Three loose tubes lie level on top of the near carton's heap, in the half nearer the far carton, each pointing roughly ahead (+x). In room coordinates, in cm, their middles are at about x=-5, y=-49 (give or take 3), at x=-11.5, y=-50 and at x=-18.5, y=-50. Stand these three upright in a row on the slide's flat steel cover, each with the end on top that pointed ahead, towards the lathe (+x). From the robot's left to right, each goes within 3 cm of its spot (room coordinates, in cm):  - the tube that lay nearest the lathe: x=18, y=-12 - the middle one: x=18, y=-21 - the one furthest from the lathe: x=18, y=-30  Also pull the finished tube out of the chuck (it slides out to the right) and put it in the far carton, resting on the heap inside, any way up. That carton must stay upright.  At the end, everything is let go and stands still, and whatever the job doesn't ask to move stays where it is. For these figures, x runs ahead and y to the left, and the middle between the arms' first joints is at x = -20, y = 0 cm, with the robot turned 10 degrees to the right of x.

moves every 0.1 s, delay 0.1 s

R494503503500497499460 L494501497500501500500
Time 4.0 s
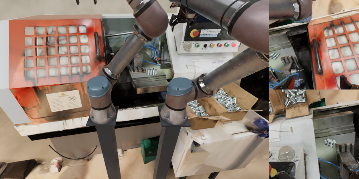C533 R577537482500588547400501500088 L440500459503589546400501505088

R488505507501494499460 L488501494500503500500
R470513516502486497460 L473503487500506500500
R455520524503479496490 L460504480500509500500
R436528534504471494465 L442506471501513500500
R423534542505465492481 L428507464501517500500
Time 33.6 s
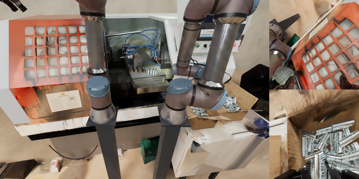C533 R628659431517592466402519501028 L373507426527588540417500555088

R501506499500496499500
R501506499500497500500
R501507499
R501507499
R502508499
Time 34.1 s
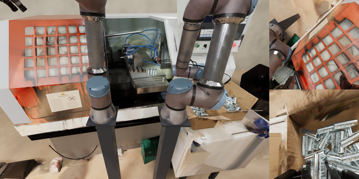C533 R628660431519592467402519498028 L373507426527588540417500555088

R502508499
R502508499
R502508499
R502508500
R501506500
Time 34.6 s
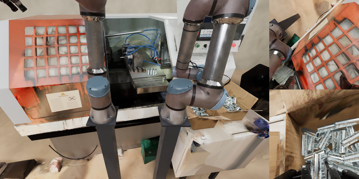C533 R628663430518592467402519498028 L373507426527588540417500555088

R501504500
R501502500
hold
hold
hold
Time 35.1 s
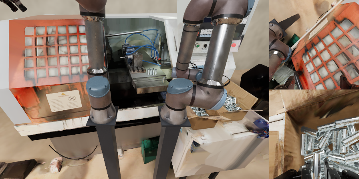C533 R628664430518592467402519498028 L373507426527588540417500555088

R500500500500500499472
R500500500500500500472
R498493500500500500472
R496486501
R490466502500500500481
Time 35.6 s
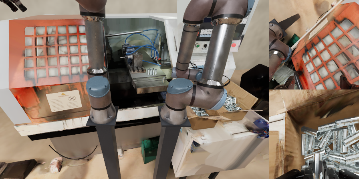C533 R629663430519592466402519498018 L373507426527588540417500555088

R486449504500500500483
R472432510503502501483
R460421516506504502483
R441425526512509503490
R426433534517513504490
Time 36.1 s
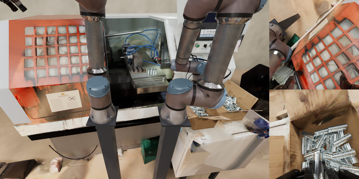C533 R623648433518593468402519499018 L373507426527588540417500555088

R414444541522516505490
R407452546525519506490
R403459549527520505490
R402463551529520504490
R401468555532521500490
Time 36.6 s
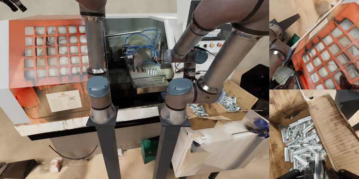C533 R595630448510599491403512522018 L373507426527588540417500555088

R402473558535521497490
R405479562538521492490
R407484564540521489490
R412489564541521485490
R416493565543521482490
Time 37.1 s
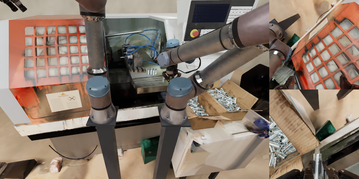C533 R571624464518596520410508543018 L373507426527588540417500555088

R421496564543520479490
R425499563543520477490
R438506557542516476490
R451514549541512476490
R470524539537507475490
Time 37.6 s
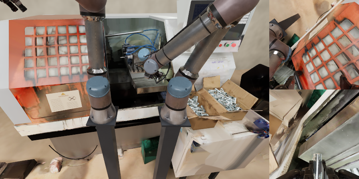C533 R548624484549570551425504566018 L373507426527588540417500555088

R486531530535503475490
R496533522528501478490
R501533515522500482490
R502528509514499488490
R502523505508499493490
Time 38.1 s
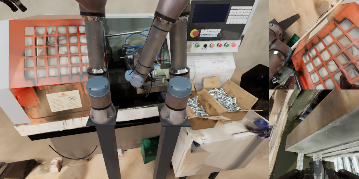C533 R545633492564539566428500569018 L373507426527588540417500555088

R501516503504499496490
R500510501
R500505501
R500503500
hold
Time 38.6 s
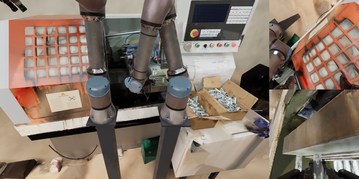C533 R545637493565534568427501569018 L373507426527588540417500555088

hold
hold
hold
hold
R499499500500500500514
R499499499500500500511
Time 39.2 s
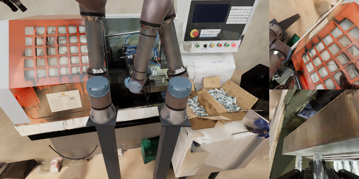C533 R545637493565534568427500569018 L373507426527588540417500555088

R499498499500500500511
R498498498500500500511
R495493495498501503510
R493488493496501505500
R488474485489500511500
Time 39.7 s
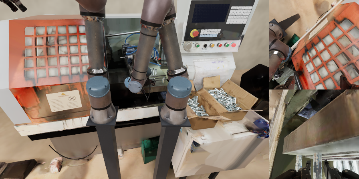C533 R545636492564535568427500569029 L373507426527588540417500555088

R484462479483500516500
R498461468474496520500
R513465460468492524500
R533475454464487525500
R548484450461484526500
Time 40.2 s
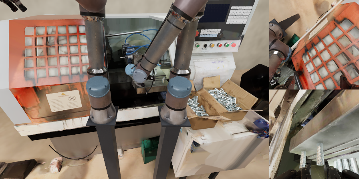C533 R544625484554561558425503567028 L373507426527588540417500555088

R557491448460481526500
R562496447460479526500
R565499448461476524500
R567502449462474522500
R569505453464469518500
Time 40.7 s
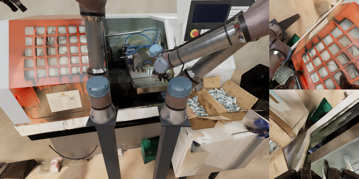C533 R563624469526591532413508549028 L373507426527588540417500555088

R571508456464466514500
R573512460466461511500
R576517463467457508500
R577522466469453505500
R578526469470450503500
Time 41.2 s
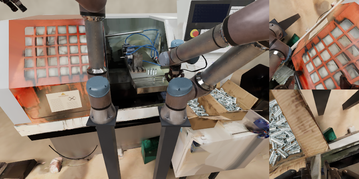C533 R579626458512599509403510520028 L373507426527588540417500555088

R578529472472448501500
R577531474474446499500
R575533476476446498500
R573533478478447497500
R568537481480450497500
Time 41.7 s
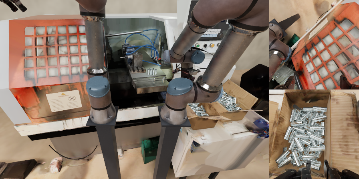C533 R603635450514598486408508462028 L373507426527588540417500555088

R565542483481453497500
R551552487485463497500
R538562490489472498500
R524559492493483499500
R514552494496490499500
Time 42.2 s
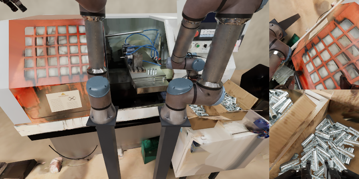C533 R619650446525594478431501428028 L373507426527588540417500555088

R508536496498495500500
R504522497
R502512498
R501506499
R501503499
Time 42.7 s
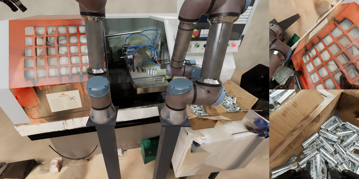C533 R621659446526594478434500425028 L373507426527588540417500555088

hold
hold
hold
hold
hold
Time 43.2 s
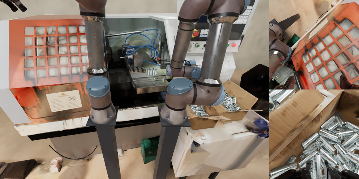C533 R621659445525594478434500425028 L373507426527588540417500555088

R499501500
R499503500
R499504500
R498506500
R499507500
R499507500
R499508501
R499508501
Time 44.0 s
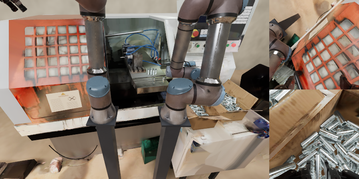C533 R621661445526594478434500425028 L373507426527588540417500555088

R499508501
R499508501
R499507501
R499507500
R499505500
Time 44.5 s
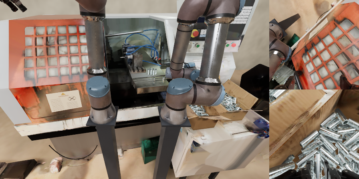C533 R621663445526594478434500425028 L373507426527588540417500555088

R499504500
R499502501
R500501501
hold
hold
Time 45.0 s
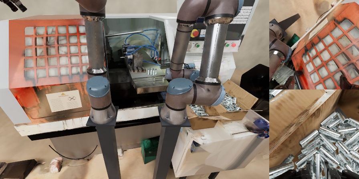C533 R621664445526594478434500425028 L373507426527588540417500555088

R500500501500500500472
R500500501500500500472
R499493500500500500472
R499487499
R498468497500500500481
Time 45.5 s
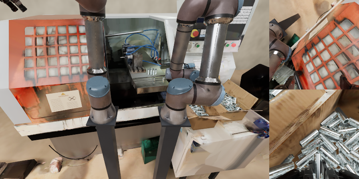C533 R621664445526594478434500425019 L373507426527588540417500555088

R498451496500500500482
R488433497503507500482
R478420498505513501482
R463426503509524502490
R451436507512532503490
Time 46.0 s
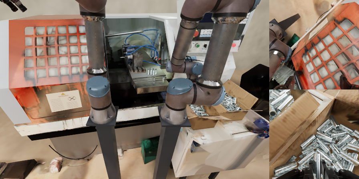C533 R618649445524594478431501428018 L373507426527588540417500555088

R442450511514539503490
R437460514516543504490
R434467517517545504490
R433470518517545505490
R430472520518545505490
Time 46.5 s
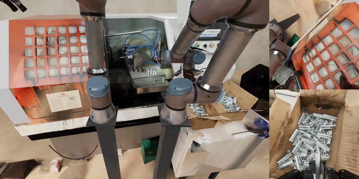C533 R602634449514598485408507461018 L373507426527588540417500555088

R427474521519545505490
R422476524522543504490
R418478527525542503490
R412481532529538502490
R407483536532535500490
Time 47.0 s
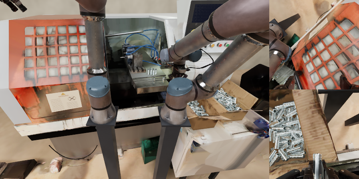C533 R577625457507600505401507511018 L373507426527588540417500555088

R403487541536529497490
R398490545539524495490
R395494549542517492490
R391497552545512489490
R392500553547508487490
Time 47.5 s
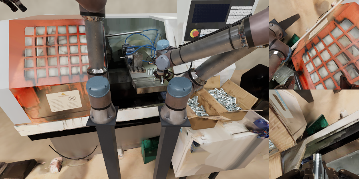C533 R554623468517593532407505536018 L373507426527588540417500555088

R396503552547505485490
R416510546545502485490
R435517540543501484490
R459526533540499484490
R478532527538499485490
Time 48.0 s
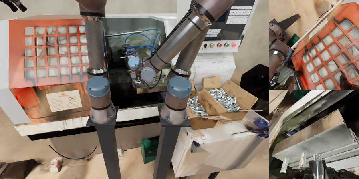C533 R526626485536562570410501544018 L373507426527588540417500555088

R490533520531499487490
R497532515524498490490
R500526509516499493490
R500521505509499496490
R500514503505499498490
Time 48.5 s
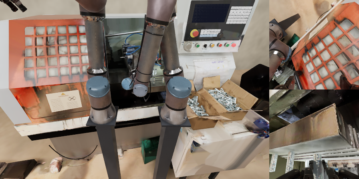C533 R523634490541538583410500544018 L373507426527588540417500555088

R500509501
R500505501
R500502500
hold
hold
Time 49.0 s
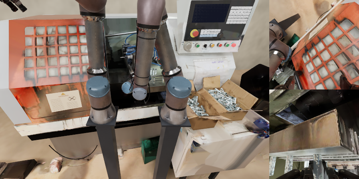C533 R523637490541535585410500543018 L373507426527588540417500555088

hold
hold
R500500500500500500526
R500499499500500500526
R499499498500500500526
R499499498500500500526
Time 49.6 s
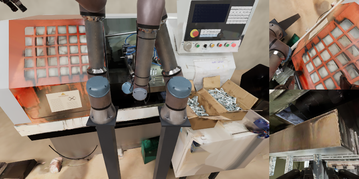C533 R523637490540534585410500543019 L373507426527588540417500555088

R498495495498500501525
R497491493495500502507
R494480487489500505500
R491470481484500508500
R488457475477500511500
